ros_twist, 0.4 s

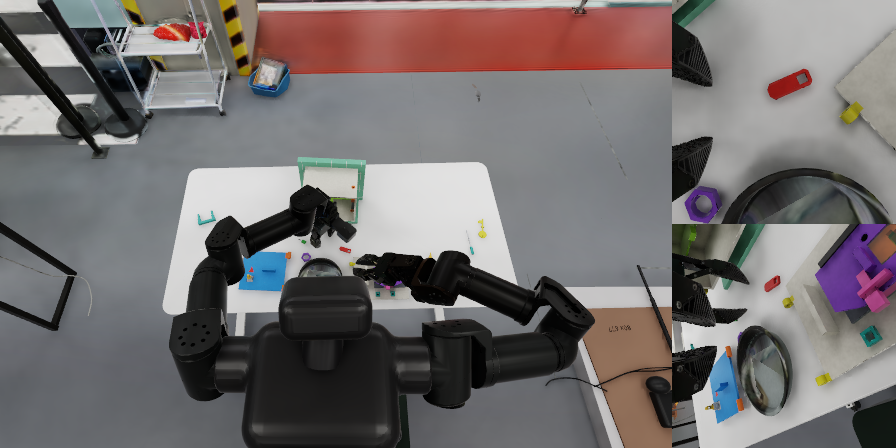R 351 -79 142, 36 62 -70, -87 49 -1, 19. L 505 30 12, 0 1 -100, -75 66 1, 48. Camera -122 -30 1256, 49 1 -87, 1 -100 -1

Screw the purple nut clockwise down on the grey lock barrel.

right_twist: {linear: {x: 0.000, y: 0.000, z: 0.000}, angular: {x: 0.00, y: 0.00, z: 0.00}}
right_gripper: {position: 0.019}
left_twist: {linear: {x: -0.052, y: 0.079, z: 0.081}, angular: {x: 0.00, y: 0.02, z: -0.13}}
left_gripper: {position: 0.047}
